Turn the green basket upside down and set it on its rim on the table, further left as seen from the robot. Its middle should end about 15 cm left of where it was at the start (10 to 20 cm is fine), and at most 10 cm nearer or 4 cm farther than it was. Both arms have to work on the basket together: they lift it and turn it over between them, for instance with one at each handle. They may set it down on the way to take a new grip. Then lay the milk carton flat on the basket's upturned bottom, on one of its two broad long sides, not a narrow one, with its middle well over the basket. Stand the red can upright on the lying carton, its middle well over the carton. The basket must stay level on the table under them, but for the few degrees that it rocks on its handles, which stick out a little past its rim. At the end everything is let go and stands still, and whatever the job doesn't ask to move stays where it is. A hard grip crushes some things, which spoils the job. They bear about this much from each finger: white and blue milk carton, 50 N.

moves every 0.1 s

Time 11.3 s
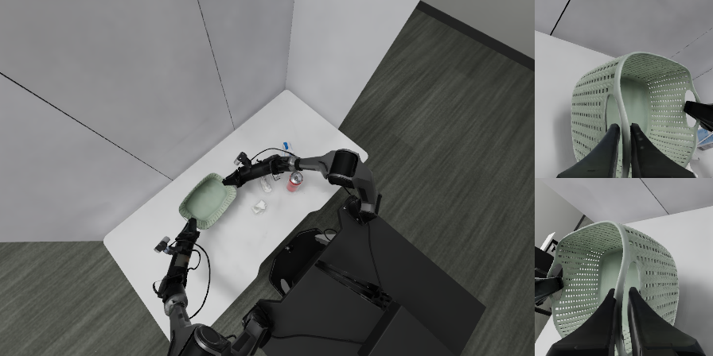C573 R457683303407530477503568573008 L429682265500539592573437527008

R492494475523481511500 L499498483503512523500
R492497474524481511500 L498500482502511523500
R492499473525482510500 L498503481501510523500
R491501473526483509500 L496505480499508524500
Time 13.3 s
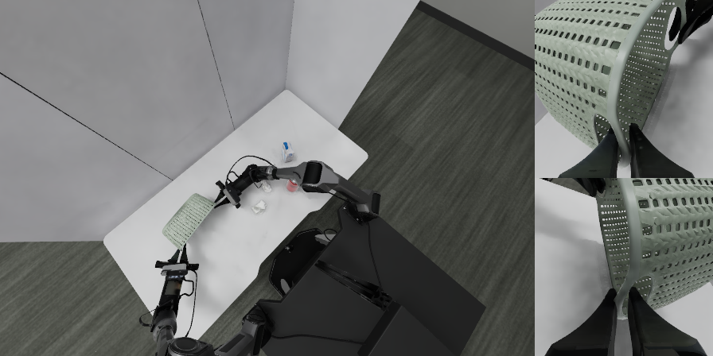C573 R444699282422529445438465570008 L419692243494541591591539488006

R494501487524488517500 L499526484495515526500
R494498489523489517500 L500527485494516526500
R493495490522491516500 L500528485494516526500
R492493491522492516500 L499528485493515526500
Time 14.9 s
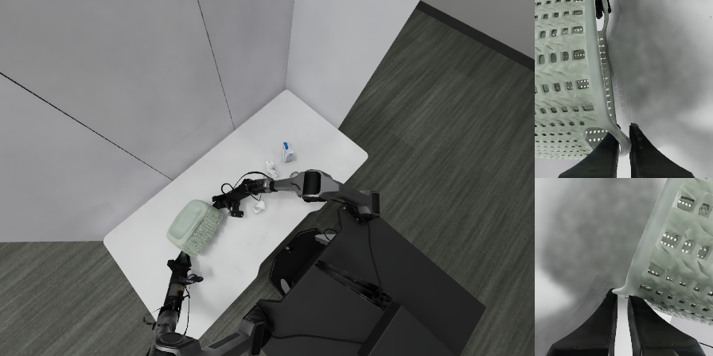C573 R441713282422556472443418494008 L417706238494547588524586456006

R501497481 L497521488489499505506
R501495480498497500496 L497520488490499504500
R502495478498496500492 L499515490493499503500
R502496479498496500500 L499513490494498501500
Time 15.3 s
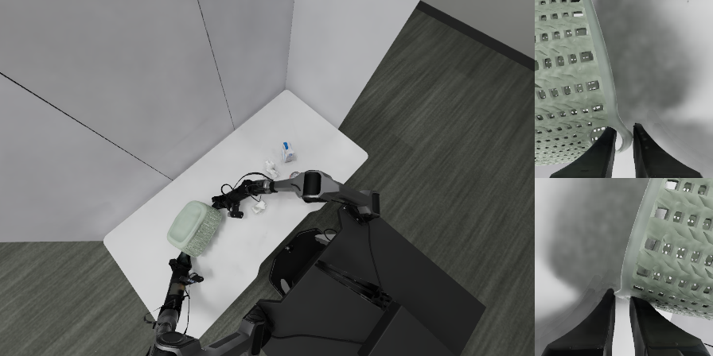C573 R441713281422556473443418494011 L416710236492554584520583449013

R502497482499496500500 L500510492496498500500
R502497489 L502505495
R502497490 L503505495
R505496492 L503504492
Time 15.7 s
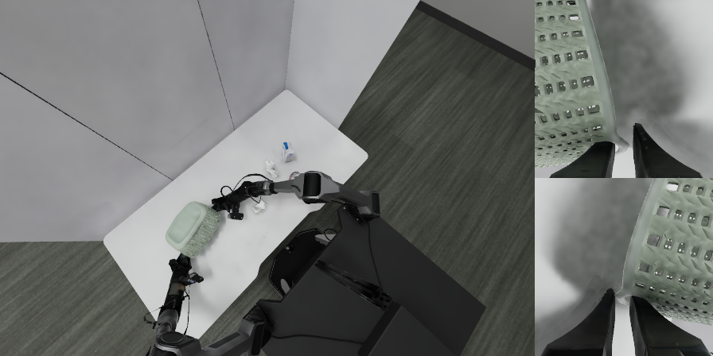C573 R441713279422556472443418494012 L416711236491555583521583448013

R509495493 L504503488
R512494495 L504501484
R513494497 L504500481
R513493501 L503497479
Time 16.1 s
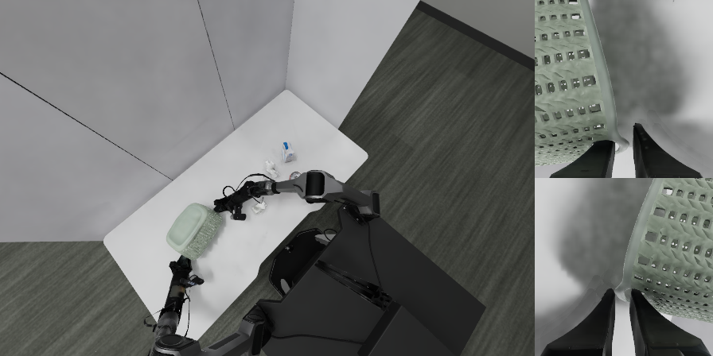C573 R444711278423556470443418492012 L416711233491555583521582447013

R513493504 L503495480
R509492503 L504495485
R511487506 L505492484
R514484508 L506489481
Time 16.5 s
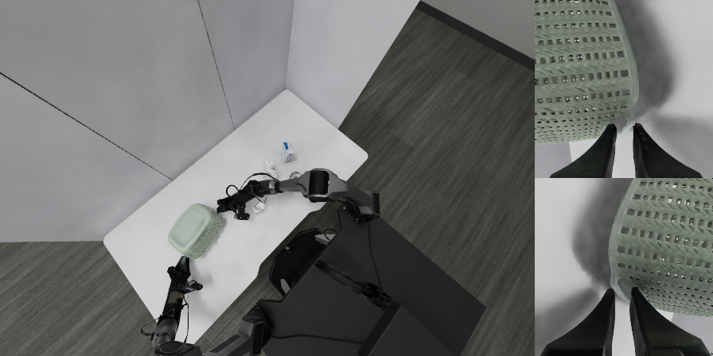C573 R448710278424557470442419492012 L416709229490556582521582447013

R511487507 L506491484
R506491505 L506495489
R502495503 L505499493
R502497501 L505500494
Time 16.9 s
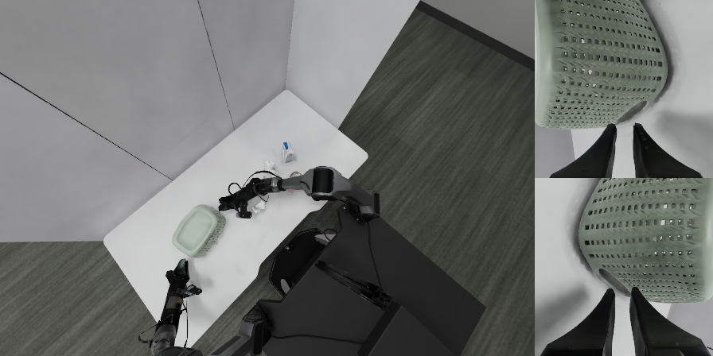C573 R450708279423557470443418492012 L416707226490556583521582447013

R501497501 L505500495
R501497501 L504501495
R501497501 L504501495
R501497502 L504500495
R501497501 L504501495
R501497501 L504501495
R501497502 L504500495
R501497502 L504501495
R501497501 L504501495
R507488505499502500500 L499492491500499502500
R513479508499503500500 L494483486501496504500
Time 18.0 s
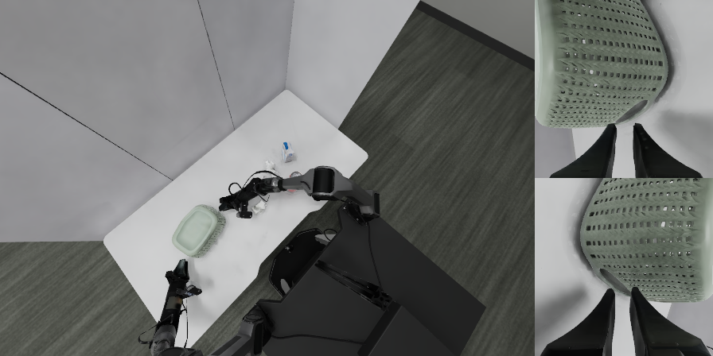C573 R451706279423557470443418492012 L416705226489555583521582447013

R521470518501511500500 L494471482501491503500
R526465527503518500500 L498463481500486501500
R528468533504522499500 L514467488500486495500
R527472535505522499500 L527476494500487490500
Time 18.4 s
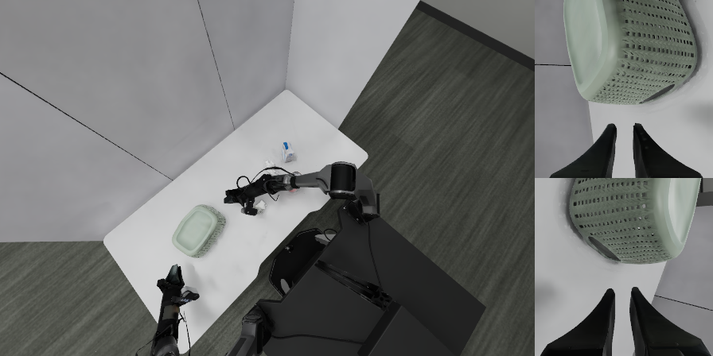C573 R459695287419557486442418499012 L416693223478554581528583452013

R523480529503518499500 L529487497500489489500
R523483527503517498500 L533493503500493489500
R525484527503517497500 L537496508500496488500
R526484528502517496500 L539497511501497488500
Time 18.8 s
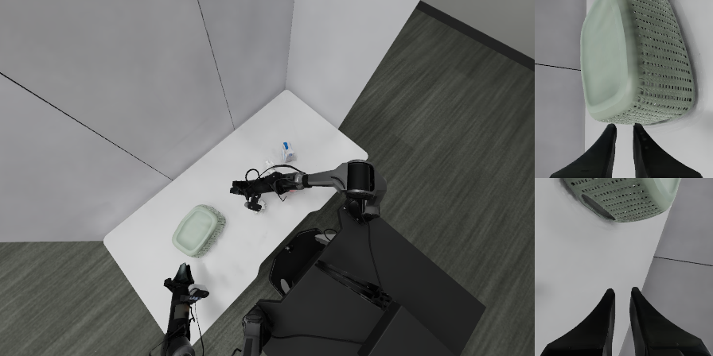C573 R466689296419559503441419507012 L427688225479555581542580457013

R527484528501517496507 L539499514501500487512
R529486529501517496507 L539500516501502487512
R529487529500517496500 L536501517501503488506
R530487531499518495511 L536502519501504487512
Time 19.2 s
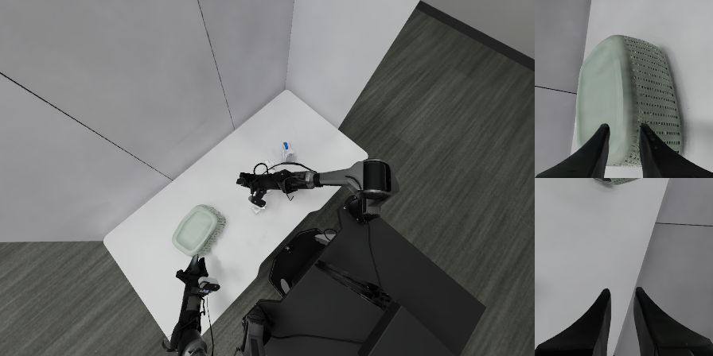C573 R474683304423561518441421516021 L439686233489554583552574458026

R532487533498518494511 L536502520501506487512
R532490531498517494505 L532502519501505488506
R534492530496517493514 L532501519501506488513
R535492531496517493514 L532501521501507487513
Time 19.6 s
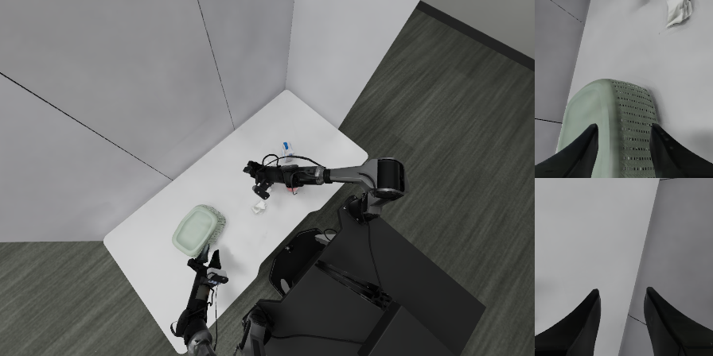C573 R483678314431566531441425529038 L451686240504554584558567454044

R533493528496515493507 L529500520501506488506
R534493528494515494515 L528500521501506488514
R536493528493516494515 L529499524501507487513
R533493525493515494507 L526499522501507488506
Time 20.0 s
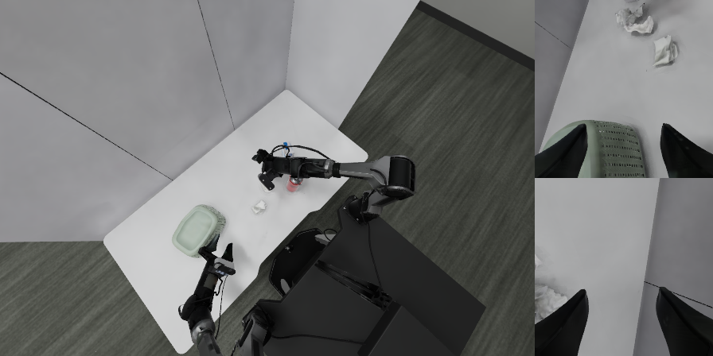C573 R494676323442572537442431544055 L462686248519552583563559449059

R534494524492514494515 L526499523500507488513
R534494524491514494515 L528499525500508487513
R531494522491512495507 L526499524499507488506
R531495520490512495514 L527499524499507488512
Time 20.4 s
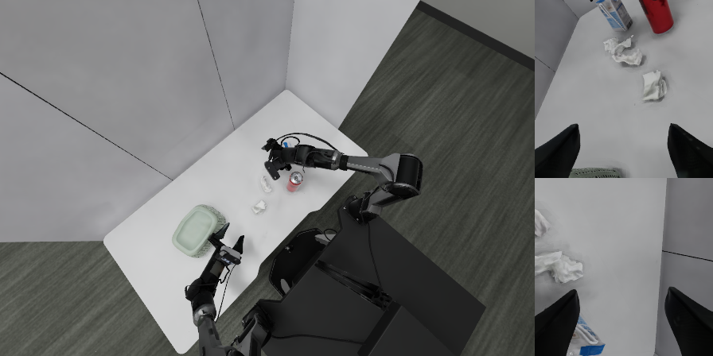C573 R503675330452578539445438557070 L471685256532549581565550443071

R532496520489512496513 L528499525498507488512
R531497518489511496507 L528500525498507488506
R530499517488510497511 L528500526498506488510
R530500516487510497510 L529500527498506489510
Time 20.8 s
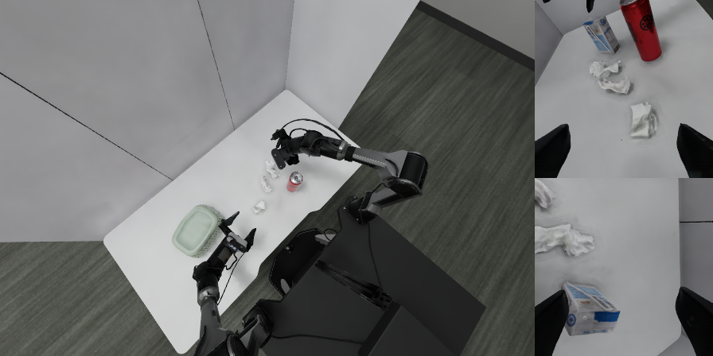C573 R515674338461586534452450572090 L482685266547546575566538435090

R529500515487509497505 L528500526497505489505
R527501513487509498507 L528500527497505489506
R526503512486508498506 L529501527496504490506
R525504511486508498500 L528502527497504490500
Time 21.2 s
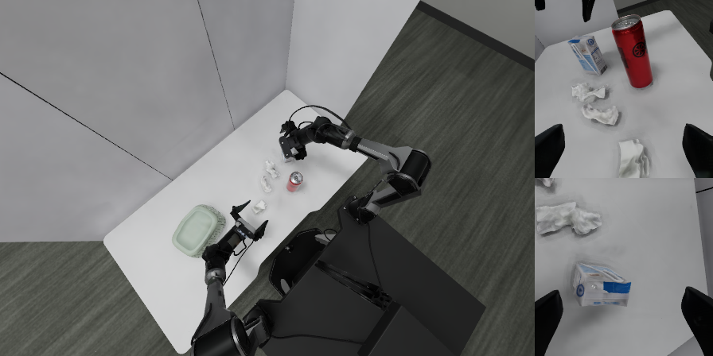C573 R524675343467591526460462583098 L494685275558542570565527429097

R522507510485507499500 L527503527496503490500
R520510509484506500500 L526504528496502491500
R518511507483505500500 L526503527496502491500
R516512505483504501500 L526505528495501492500
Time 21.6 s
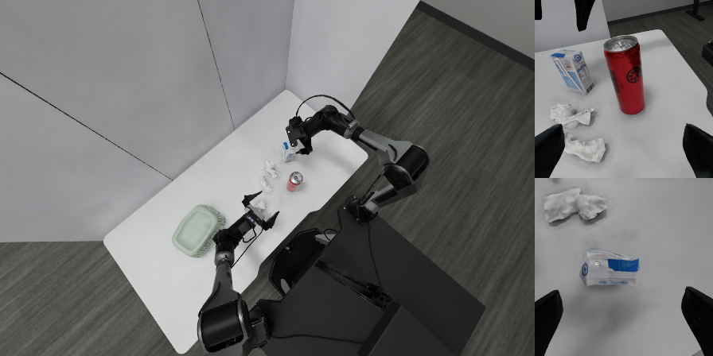C573 R530677347469594513468476592098 L505685284566538564564516425097

R513513504483504502500 L525506528495501492500
R511513503484503502500 L523507526495500493500
R506509500488502502500 L513506518497499495500
R503510498491500501500 L509507516498498497500
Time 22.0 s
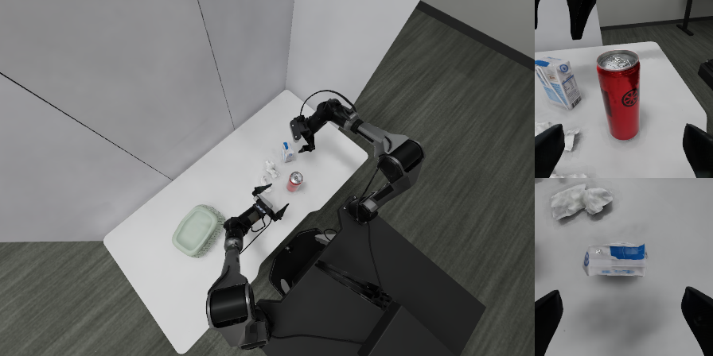C573 R534681349467594502472489595098 L514686291571536561563507423097

R500510498492500501500 L507507515498498498500
R499511498493500502500 L507507515
R500510498494500502500 L506507513499498499500
R500508498495500501500 L503506511
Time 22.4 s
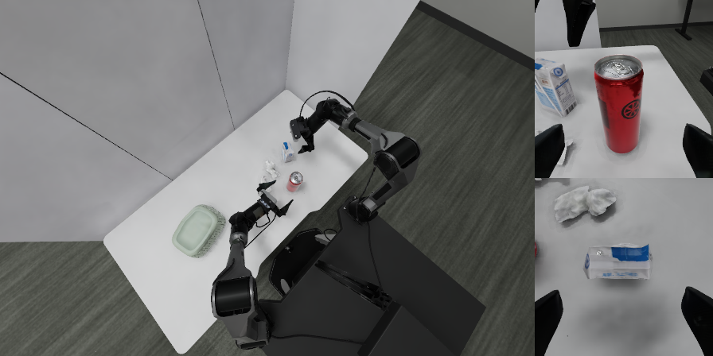C573 R534684349466594496473494596098 L519688295572535560564503423097

R500507497495500501500 L501506509499498500500
R500507497495500501500 L499505508
R500507497495500501500 L499505508499499500500
R501507497495500501500 L500505508
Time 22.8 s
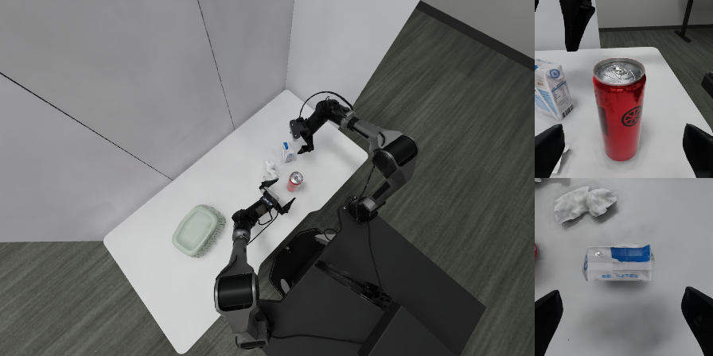C573 R534686349465594494474497597098 L521688297572534560564501423097

R501506497496499501500 L499505507
R501504497497499500500 L497505505
R501503496497499500500 L495504504
R501502496 L493504503
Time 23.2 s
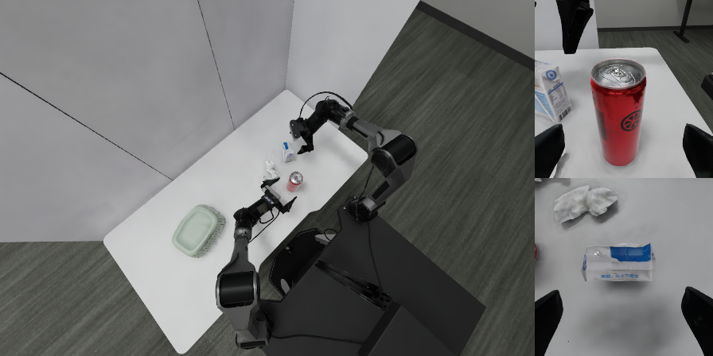C573 R534687349465593492474498597098 L523689298573534560563500423097

R501502496 L493503503
R500502497 L493503503
R500502497 L493503503
R500501497 L493504502
R500501497 L493504502
R500500497 L494503502
R500500497 L494503502
R500501497 L494503502
R500500497 L494503502
R500500497 L494502502
R500501497 L494502502
R500501497 L494502501
R500500497 L494502501
R500500497 L494501501
R500501497 L495502501
R500501497 L494501501
R500500497 L494501501
R500500497 L495502501
R500501497 L495502501
R495510497498500501500 L503505507
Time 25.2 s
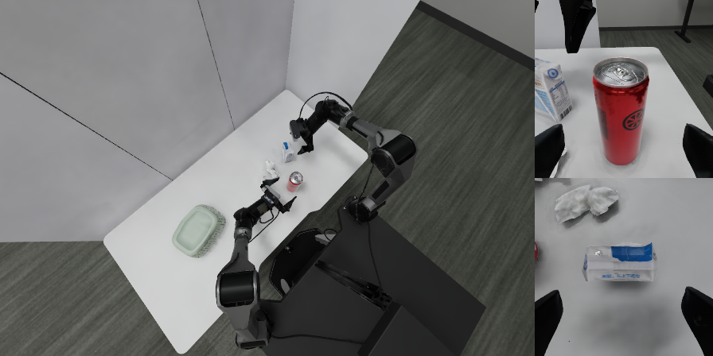C573 R534687349465593492474499597098 L522689299572535560564500423097

R490520496498501501500 L511509514
R486532495 L521512521
R483539493 L526513524
R485536493 L523512521501499500500
